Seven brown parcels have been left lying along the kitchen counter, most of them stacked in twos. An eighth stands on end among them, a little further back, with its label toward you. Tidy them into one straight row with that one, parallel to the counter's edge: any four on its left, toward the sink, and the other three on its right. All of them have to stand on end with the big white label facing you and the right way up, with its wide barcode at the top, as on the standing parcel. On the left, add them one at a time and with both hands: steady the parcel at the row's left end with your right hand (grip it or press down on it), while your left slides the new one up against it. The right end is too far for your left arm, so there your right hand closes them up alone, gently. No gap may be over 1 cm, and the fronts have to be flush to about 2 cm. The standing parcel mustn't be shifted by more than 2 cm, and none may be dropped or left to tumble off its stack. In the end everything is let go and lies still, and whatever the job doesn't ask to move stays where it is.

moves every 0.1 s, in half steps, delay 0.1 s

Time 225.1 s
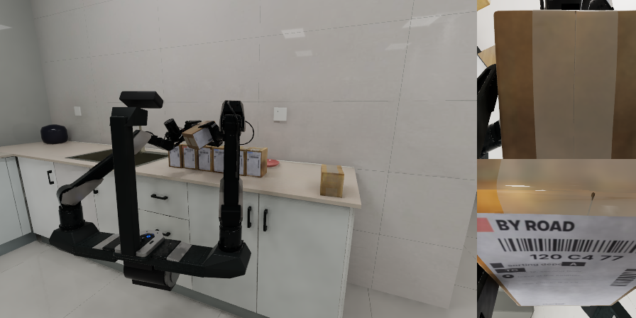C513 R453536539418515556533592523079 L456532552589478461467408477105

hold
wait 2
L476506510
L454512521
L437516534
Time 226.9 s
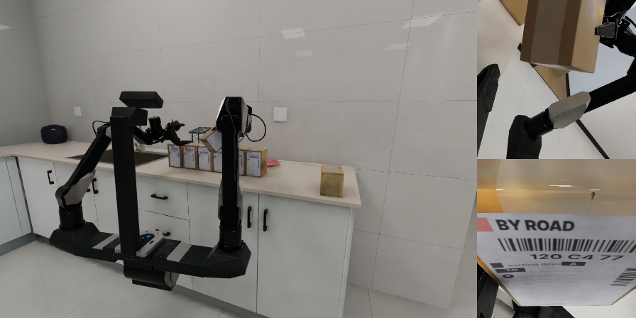C513 R475538531442532575561578515080 L432536557597493477481417447105

R564506474502518480490 L476502484512484509500
R564504474502516480490 L476494484514484508500
R569510474502516477490 L480494487517482508500
R566510478502518480490 L483494487514484508500
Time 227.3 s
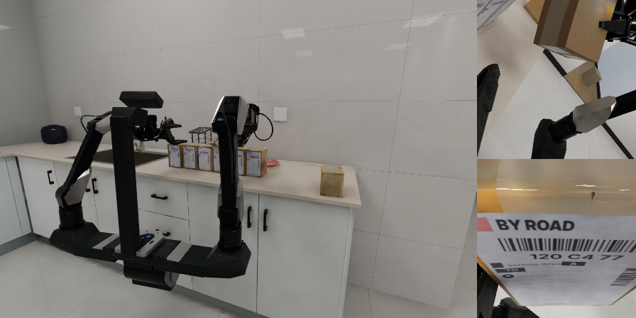C513 R488540527455539581574567509080 L427537555599501490494424435105

R565512476501518478490 L482490483515486509500
R570518473500518477490 L481490481518484510500
R562516475499516479490 L485486479516488507500
R563520477499518479490 L481484477518488506500
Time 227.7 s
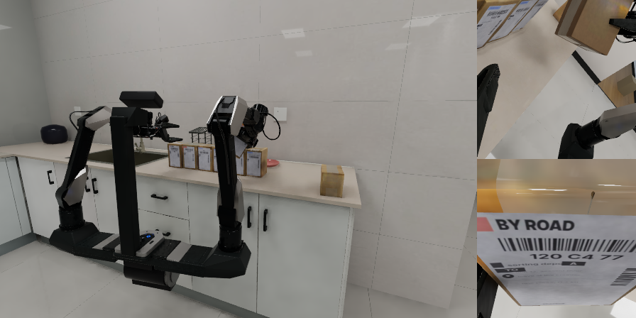C513 R501543523470544585584554501080 L423534553600507502506433426105

R568522477500518477490 L475488475520484509500
R558520480499516479490 L478488476516488507500
R559520482499518479490 L472482470519490505500
R566524481500520477490 L467488469523486507500
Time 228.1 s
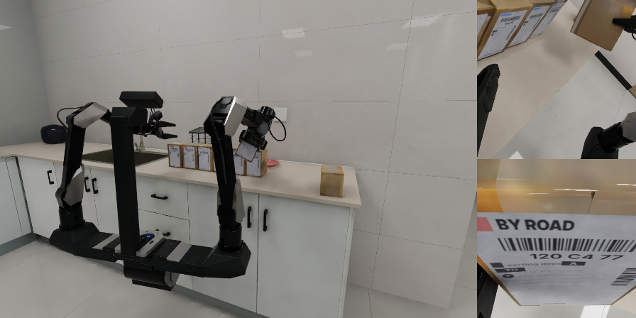C513 R513547520486547587591540492080 L418532550599510513517445419105

R553522483500516481490 L472490470518490506500
R553524486499518479490 L472484470519490505500
R564526489499522475490 L466490472524486509500
R548520489498516482490 L473492475518490506500
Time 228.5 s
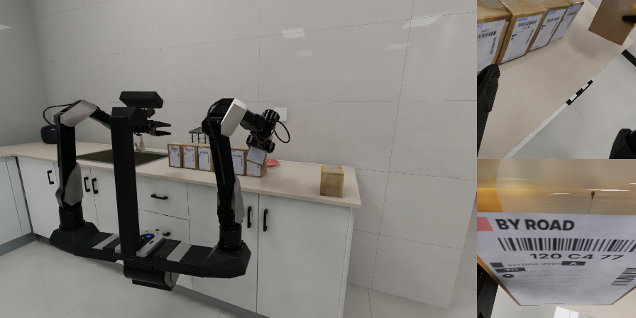C513 R525551518506547588595525480080 L412530546596513525528459413105

R548522498499516484490 L474484476518490503500
R563526506501520476490 L470488481523486507500
R550528504499516484490 L477490481518490506500
R543532516500514488490 L477484481517490504500
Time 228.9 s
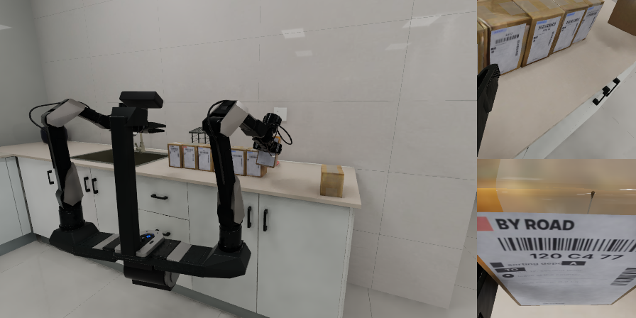C513 R534555519522545587594513470080 L406527543593511535537473411105

R552528531502516485490 L473488486520486506500
R543528532502512487490 L476488484518488506500
R531536542500506493490 L476486484515490505500
R529534555503504493490 L475490487514488508500
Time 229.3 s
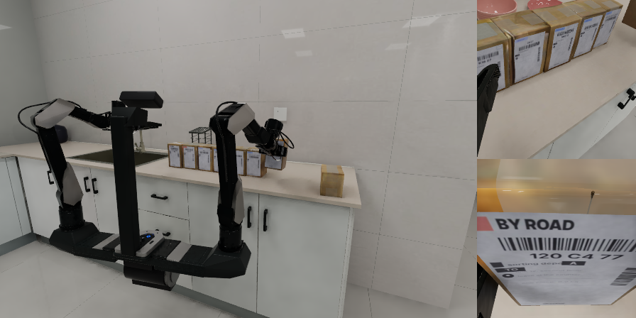C513 R543558525534539586592504462080 L401525542588510546547486413105

R530538564503504493490 L474490488516486507500
R518534541 L485490488511494503500
R510536543497500499490 L486494490509494504500
R512530549501500497490 L484494493509492506500
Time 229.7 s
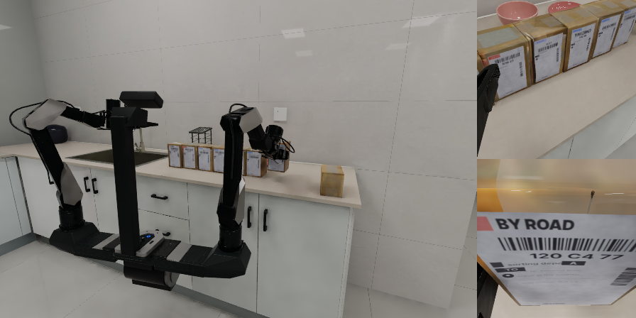C513 R547563534537536586592501460080 L396523541584509554554496416105

R510532555502500496490 L485492491509494504500
R506538541 L493494493506496501500
R505536530 L500500496
R504530521 L502500496
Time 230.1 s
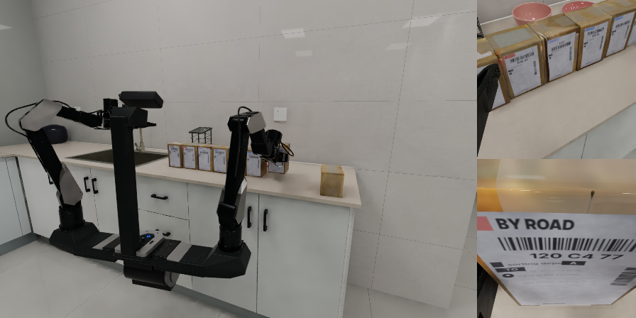C513 R549568543537534586592500460080 L394523540582509557557500418105

R502528511
R499524503
R501522497
R501522497
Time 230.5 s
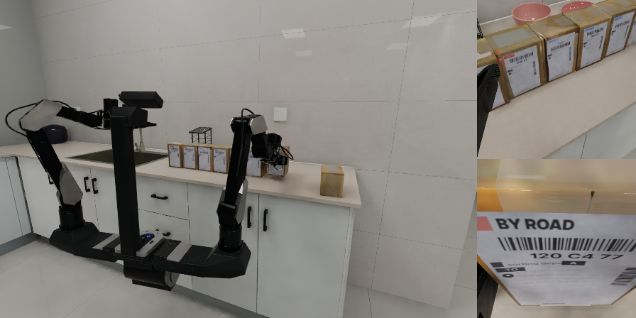C513 R549572545537534586592500461080 L394523540582509557557500418105

R501520497
R501520497
R501518497
R502512499
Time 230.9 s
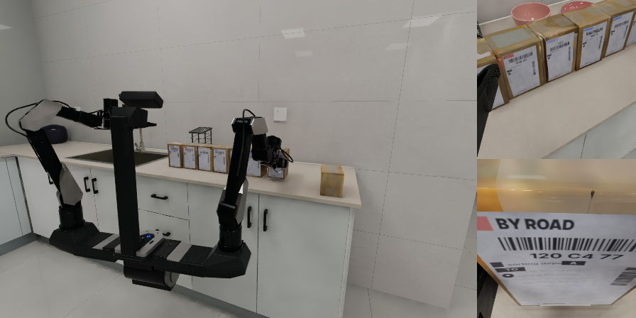C513 R549575545537534586592500461080 L395523540582509557557500418105

R502508499
R501504497
hold
hold
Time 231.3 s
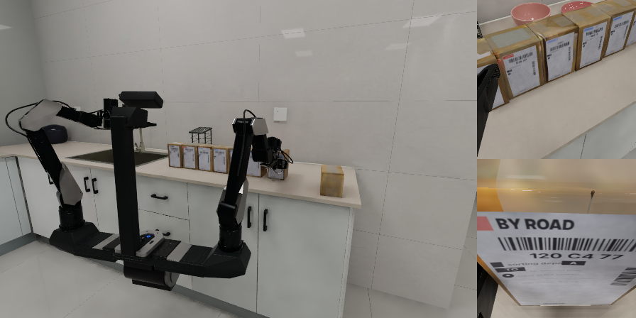C513 R549576545537535586592500461080 L395523540582509557557500418105

R502500499500500500518
R502500499500500500518
R501502497500500500513
hold
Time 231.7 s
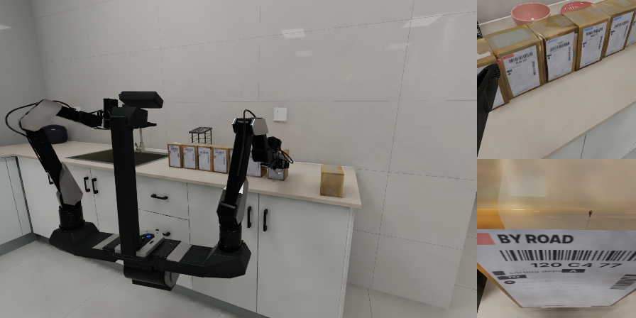C513 R549576545537534586592500461097 L395522540582509557557500418105

hold
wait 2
R494484483
R487466468
R479442452
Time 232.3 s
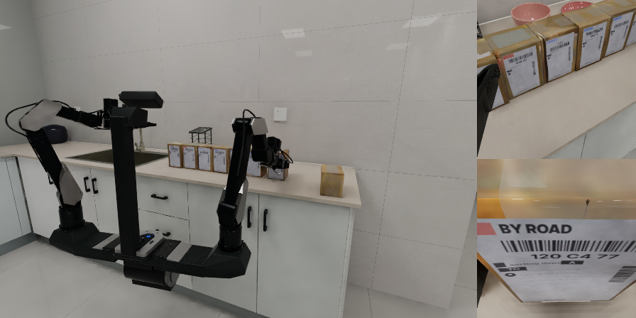C513 R548574542537535586592501460097 L395522540582509557557500418105

R475432445
R482440448504498495500
R487452456504496495500
R502478454505490497460
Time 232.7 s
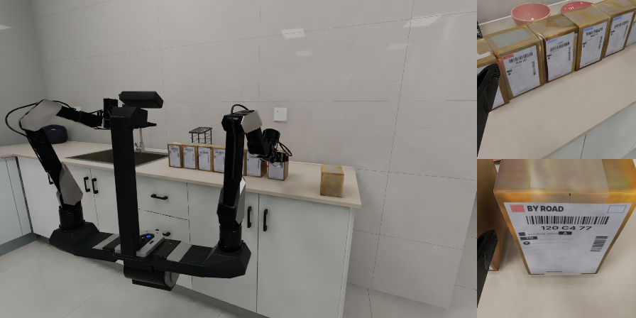C513 R544564533536534587592500462097 L395522540582509557557500418105

R514494451506482499460
R538512451507484507460
R549520458507484515460
R561538469502488511460
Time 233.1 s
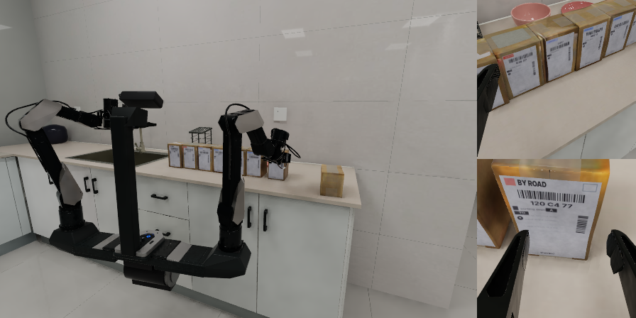C513 R548564524521529593597505477036 L395522540582509557557500418105

R570548480497492507465
R550538490496496505480
R546538509493494497500
R545544526493488488500
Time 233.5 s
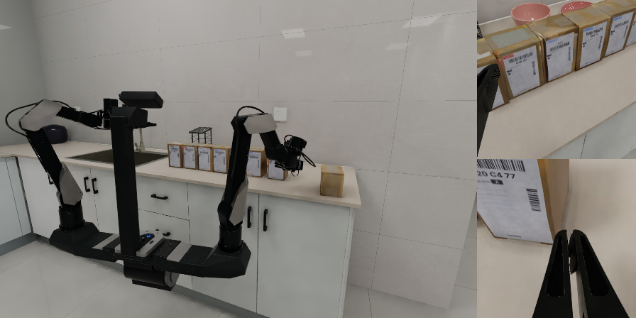C513 R558570522516531594598504482000 L395522540582509557557500418105

R535538523493492493500
R527536535496488498500
R523528552499480494500
R524532558497480495500
